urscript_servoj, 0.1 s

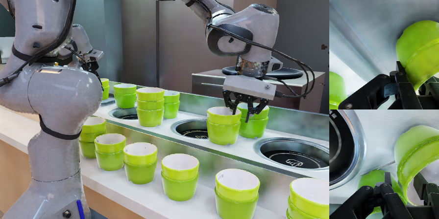R joints 19 6 -51 -127 35 133 -73, 507 -591 88, 28 23 -93, -29 95 15, 40. L joints 4 8 -16 -132 19 162 0, 600 221 68, 39 -1 -92, 46 87 19, 17. Camera -308 -920 345, 76 60 -27, 62 -79 0
servoj([0.3229, 0.1095, -0.8921, -2.2217, 0.6178, 2.3141, -1.2707]) # right
rq_move(141) # right
servoj([0.0740, 0.1363, -0.2794, -2.3120, 0.3401, 2.8264, 0.0002]) # left
rq_move(207) # left

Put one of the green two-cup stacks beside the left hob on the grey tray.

servoj([0.3228, 0.0981, -0.8907, -2.2252, 0.6153, 2.3130, -1.2696]) # right
rq_move(140) # right
servoj([0.0726, 0.1363, -0.2775, -2.3121, 0.3408, 2.8266, -0.0009]) # left
rq_move(254) # left
